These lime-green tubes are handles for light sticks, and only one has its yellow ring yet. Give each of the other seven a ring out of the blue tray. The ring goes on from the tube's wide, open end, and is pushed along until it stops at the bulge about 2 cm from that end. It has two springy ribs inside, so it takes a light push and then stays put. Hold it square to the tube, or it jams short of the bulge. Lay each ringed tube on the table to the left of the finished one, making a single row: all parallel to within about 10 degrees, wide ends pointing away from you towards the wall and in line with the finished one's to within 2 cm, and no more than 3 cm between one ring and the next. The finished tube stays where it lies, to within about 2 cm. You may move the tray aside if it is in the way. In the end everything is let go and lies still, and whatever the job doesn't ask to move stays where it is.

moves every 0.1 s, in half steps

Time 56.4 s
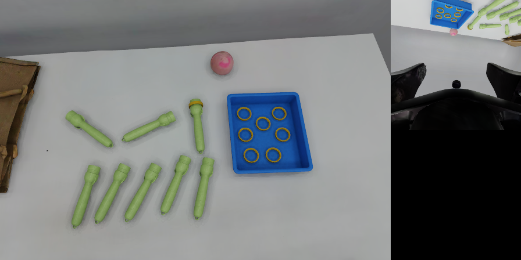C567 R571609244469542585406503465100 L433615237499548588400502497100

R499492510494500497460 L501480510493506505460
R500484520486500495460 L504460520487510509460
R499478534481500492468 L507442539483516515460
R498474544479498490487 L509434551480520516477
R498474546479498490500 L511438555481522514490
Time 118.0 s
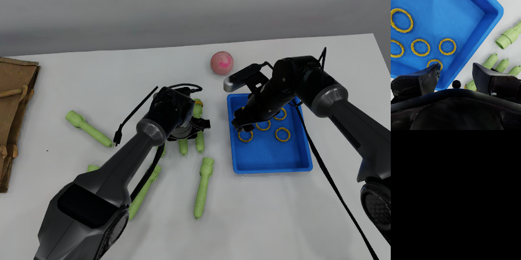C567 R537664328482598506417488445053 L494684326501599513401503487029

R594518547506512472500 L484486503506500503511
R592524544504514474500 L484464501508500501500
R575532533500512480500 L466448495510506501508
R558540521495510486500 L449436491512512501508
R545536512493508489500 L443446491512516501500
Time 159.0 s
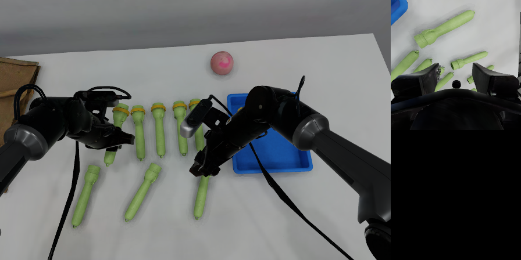C567 R507656300454588486454463419053 L454665315510598515401509511022

R575530557515494471500 L479570558495454514490
R575526555513496471500 L479576550499460514490
R563518542510498477500 L481564536499470510490
R566518544510498477500 L484562525501482508490
R574518551512498475500 L488562521504490504490
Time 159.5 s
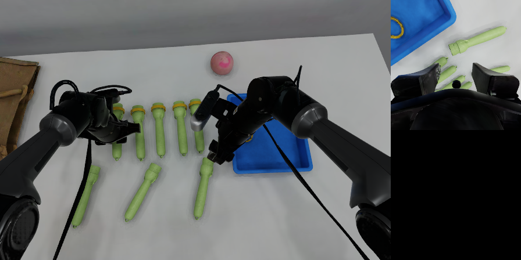C567 R517661310469595494455479413053 L453679321500599511401502488022

R583518560515498471500 L490554517506496505490
R589518564515500469500 L491546515506498503490
R568510544508502477500 L491528513
R568510542508502477500 L491516511
R574510549510500475500 L491510509
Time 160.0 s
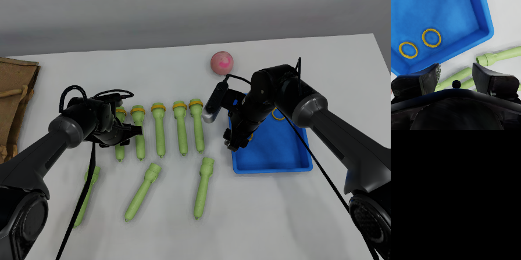C567 R528664321484599502456495410053 L453684322500599513401501486022

R563506538508502479500 L491510507
R565516538506502478500 L491508505502500502514
R565526538506502478500 L492508503502500502514
R548538526502502482500 L490484501502502502511
R533544513497502486500 L490458499
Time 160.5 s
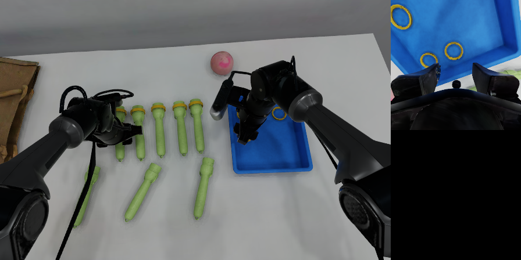C567 R536670327496600505459503409053 L453684323500599514401502486034

R522528506497504492500 L478444478500506502508
R518510504498504496500 L466438457498512502508
R516496503 L457448444496514504500
R516492505 L452466431496516504500
R516492505502504496500 L448478425496516502500
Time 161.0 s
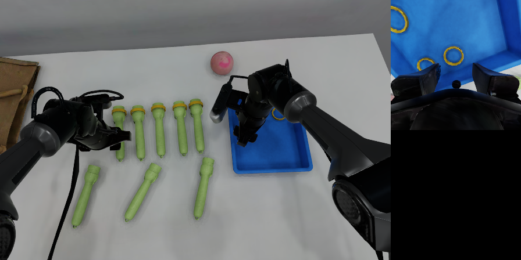C567 R536674327497600504460502409053 L447673313499599513400500495042

R516492505502504496500 L449484421496518502500
R516492505 L464490451500512500500
R516492505 L470490453502512500500
R516492505 L469490443504514500500
R516492505 L462490428502516500500
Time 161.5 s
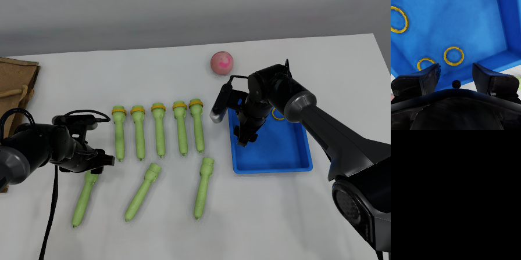C567 R537674327498600504460502409053 L440670300500599511400500505042

R516492505 L472494449502510500500
R514492503 L474498450502510500500
R510494503 L475500446502510500500
R508494503 L475500440502512500500
R508496501 L479500448502510500500
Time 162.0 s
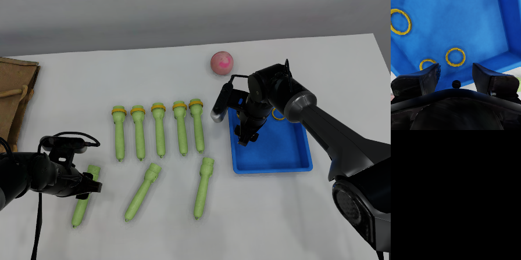C567 R537673327499600504459504409053 L436669287501599510401500513042

R506496501 L483500466502506500500
R506496501 L488510481
R508496501 L493520487502504500500
R508496501 L493524489
R506496501 L493524489
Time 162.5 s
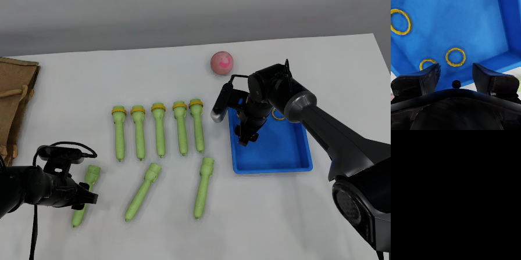C567 R537673327499600504459504409053 L435670284502599512401500517042

R506496501 L493524487
R508496501 L493526485500502500500
R506496501 L493526485
R506496501 L493526487
R508494501 L495520490
